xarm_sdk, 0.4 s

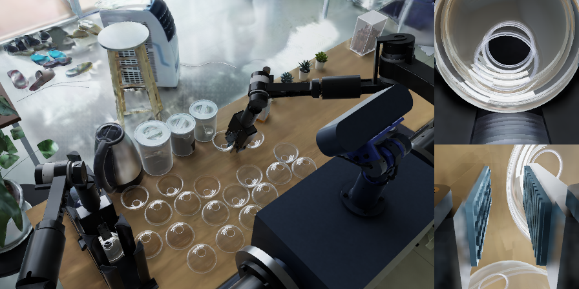R 591 -242 44, 36 -3 -93, 93 -9 36, 18. L 505 320 68, 1 2 -100, 6 100 2, 75. Camera -120 393 1114, 53 -42 -74, -62 -79 0
right.set_servo_cartesian([591.0, -241.7, 44.4, 159.0, -0.1, 84.5])
right.set_gripper_position(182)
left.set_servo_cartesian([504.9, 319.5, 67.6, 178.6, 0.4, 176.4])
left.set_gripper_position(752)

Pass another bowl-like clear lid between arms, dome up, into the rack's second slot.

right.set_servo_cartesian([592.6, -241.8, 42.2, 159.1, 0.0, 84.6])
right.set_gripper_position(193)
left.set_servo_cartesian([505.0, 319.7, 63.1, 178.7, 0.3, 176.5])
left.set_gripper_position(745)
